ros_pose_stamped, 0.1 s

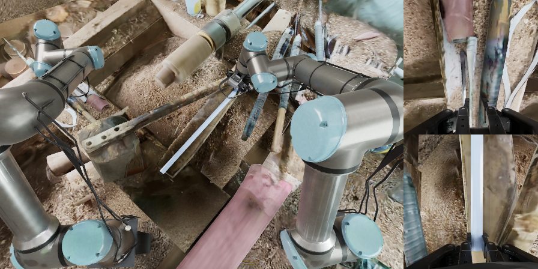R 613 -103 57, 7 10 -99, 64 75 12, 20. L 686 672 93, 10 34 -94, -76 63 15, 23. Camera -17 48 968, 42 1 -91, -2 -100 -2
right_pose: {position: {x: 0.6133, y: -0.1033, z: 0.0573}, orientation: {x: 0.345, y: 0.936, z: 0.060, w: 0.015}}
right_gripper: {position: 0.0196}
left_pose: {position: {x: 0.6861, y: 0.6719, z: 0.0934}, orientation: {x: -0.408, y: 0.895, z: 0.136, w: 0.118}}
left_gripper: {position: 0.0234}

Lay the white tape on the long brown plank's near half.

right_pose: {position: {x: 0.6119, y: -0.1034, z: 0.0524}, orientation: {x: 0.346, y: 0.936, z: 0.062, w: 0.014}}
right_gripper: {position: 0.0000}
left_pose: {position: {x: 0.6861, y: 0.6719, z: 0.0935}, orientation: {x: -0.408, y: 0.895, z: 0.136, w: 0.119}}
left_gripper: {position: 0.0231}
